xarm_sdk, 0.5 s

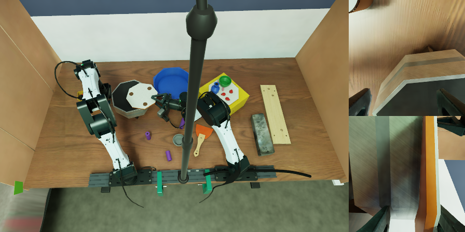R 397 135 89, 34 94 -4, 3 4 100, 39. L 361 367 141, 0 -9 -100, 100 8 0, 62. Camera -189 46 992, 47 -1 -88, -4 -100 0
right.set_servo_cartesian([396.9, 135.1, 88.6, 92.6, -1.1, 159.8])
right.set_gripper_position(330)
left.set_servo_cartesian([361.1, 366.5, 141.0, -179.7, 5.1, 94.6])
left.set_gripper_position(527)

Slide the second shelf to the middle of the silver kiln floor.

right.set_servo_cartesian([396.1, 135.2, 96.7, 91.5, -0.3, 159.8])
right.set_gripper_position(340)
left.set_gripper_position(526)
